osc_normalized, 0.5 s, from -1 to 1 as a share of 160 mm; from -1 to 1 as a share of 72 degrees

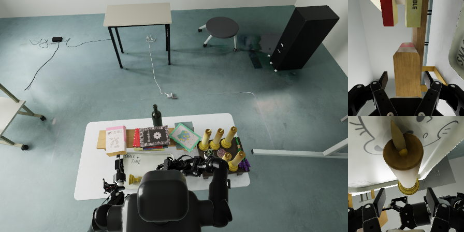R 268 81 69, -5 84 -54, -97 9 22, 67. L 384 288 149, 100 9 0, 0 0 -100, 76. Camera -82 -48 1383, 53 -2 -85, -4 -100 0

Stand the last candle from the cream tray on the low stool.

[-0.020, -0.035, -0.023, -0.023, -0.018, 0.036, -0.55, 0.000, -0.001, -0.004, 0.000, 0.000, 0.000, -0.74]
